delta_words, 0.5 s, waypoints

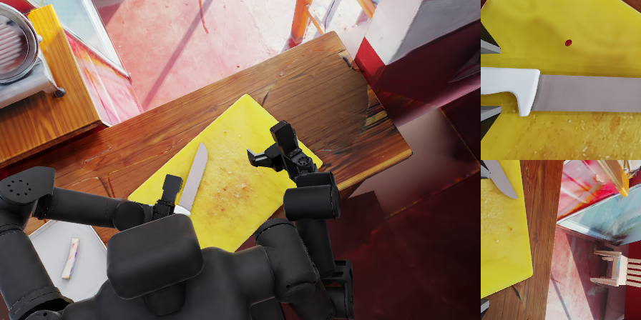R 63 1134 461, -49 56 67, 81 0 58, 107. L -205 1323 264, 4 98 18, 97 0 -24, 55. Camera 1370, 0 94 33, 100 0 0

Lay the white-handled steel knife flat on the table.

L down 14 tipaway 0 open 1
